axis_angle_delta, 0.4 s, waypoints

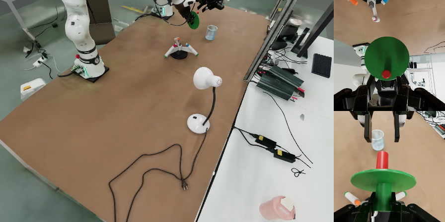R 463 -4 291, 22 58 -79, 94 -35 0, 28. L 496 81 353, -32 -86 -41, 94 -35 0, 41. Camera 862 -1159 882, -23 54 -81, 88 48 7

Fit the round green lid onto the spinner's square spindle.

right position: 0.0 0.0 0.0; rotation: 0.78 -0.19 0.60 0.1; gripper: 0.0
left position: -1.4 -3.6 -1.5; rotation: 0.79 -0.52 0.32 0.1; gripper: 4.1
